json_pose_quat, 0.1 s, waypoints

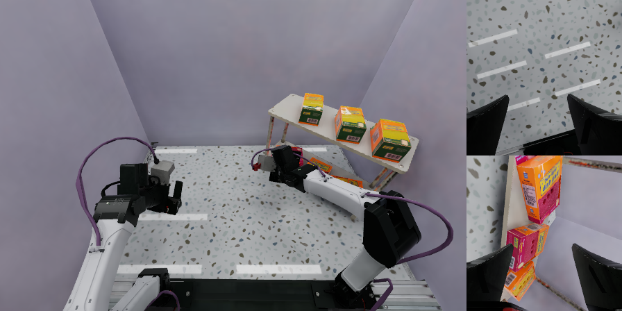R 433 -186 183, 82 -15 -56, 54 -15 83, 87. L 236 286 218, 67 -18 -72, -26 -97 1, 86. Camera -120 45 809, 70 2 -72, 1 -100 -2
{"right": {"position": [0.433, -0.186, 0.183], "rotation": [0.355, 0.691, 0.548, 0.310], "gripper": 0.087}, "left": {"position": [0.236, 0.286, 0.218], "rotation": [0.052, 0.920, -0.119, 0.369], "gripper": 0.086}}

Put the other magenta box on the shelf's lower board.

{"right": {"position": [0.421, -0.193, 0.179], "rotation": [0.356, 0.693, 0.551, 0.300]}, "left": {"position": [0.235, 0.286, 0.217], "rotation": [0.052, 0.920, -0.122, 0.369]}}
